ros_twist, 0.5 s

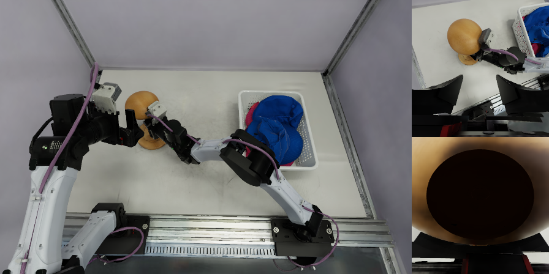R 377 250 106, 67 75 -4, 75 -67 0, 23. L 240 252 266, 74 -35 -58, -32 -94 15, 88. Camera -116 13 846, 50 1 -87, 2 -100 0

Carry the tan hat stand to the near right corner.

right_twist: {linear: {x: 0.004, y: -0.038, z: 0.067}, angular: {x: -0.01, y: 0.01, z: -0.06}}
right_gripper: {position: 0.000}
left_twist: {linear: {x: 0.000, y: 0.000, z: 0.000}, angular: {x: 0.00, y: 0.00, z: 0.00}}
left_gripper: {position: 0.088}
